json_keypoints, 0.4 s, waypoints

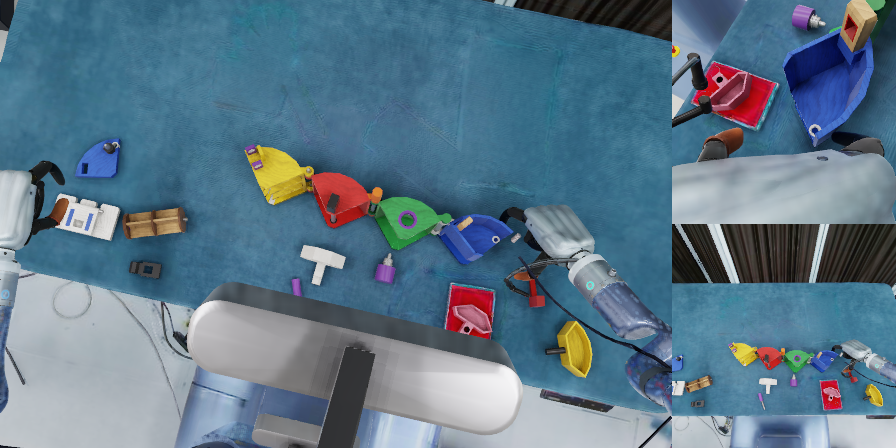R 423 -260 96, -36 42 -83, 88 45 -16, 82, tips 0 84 130, -8 154 136, -13 79 74, -29 85 66, -47 88 59. L 332 440 224, 46 -38 -80, 89 23 40, 19, tips -3 103 110, 14 124 133, 23 76 92, 36 81 76, 55 87 71. Camera 216 -5 1103, 18 4 -98, 23 -97 0
{"right": {"points": [466.0, -310.5, 195.7, 377.8, -283.2, 103.6, 467.6, -237.4, 87.7], "thumb": [0.0, 84.4, 130.1], "index": [-8.0, 153.7, 136.3], "middle": [-12.9, 78.7, 73.8], "ring": [-28.9, 84.6, 65.7], "little": [-46.6, 87.7, 58.9]}, "left": {"points": [276.8, 486.1, 320.3, 349.1, 444.6, 231.8, 314.6, 435.6, 216.4], "thumb": [-2.7, 103.2, 109.8], "index": [14.5, 123.6, 133.1], "middle": [22.8, 76.0, 91.5], "ring": [36.4, 81.4, 75.5], "little": [54.8, 87.2, 71.4]}}

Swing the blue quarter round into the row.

{"right": {"points": [452.0, -320.4, 191.1, 358.8, -281.4, 106.4, 457.7, -239.4, 87.2], "thumb": [0.1, 85.0, 129.7], "little": [-46.6, 87.7, 58.8]}, "left": {"points": [276.9, 486.1, 320.4, 351.4, 445.2, 232.8, 312.3, 435.0, 215.4], "thumb": [-2.8, 103.5, 109.1], "index": [14.4, 122.8, 132.9]}}
